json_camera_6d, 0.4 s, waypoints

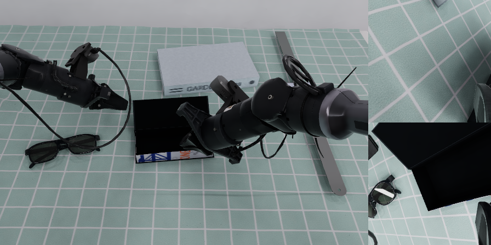R 7 36 584, -56 23 80, 70 64 31, 1. L -137 -41 655, 74 25 62, 63 3 -77, 2. Camera 552, 2 -63 -78
{"right": {"position": [0.007, 0.036, 0.584], "rotation": [0.440, -0.730, 0.523, 0.703, 0.643, 0.306], "gripper": 0.001}, "left": {"position": [-0.137, -0.041, 0.655], "rotation": [0.209, -0.969, 0.134, 0.634, 0.030, -0.773], "gripper": 0.002}}

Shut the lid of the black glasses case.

{"right": {"position": [-0.003, 0.056, 0.616], "rotation": [0.434, -0.735, 0.521, 0.705, 0.637, 0.311], "gripper": 0.001}, "left": {"position": [-0.114, -0.032, 0.674], "rotation": [0.206, -0.968, 0.147, 0.631, 0.017, -0.775], "gripper": 0.001}}
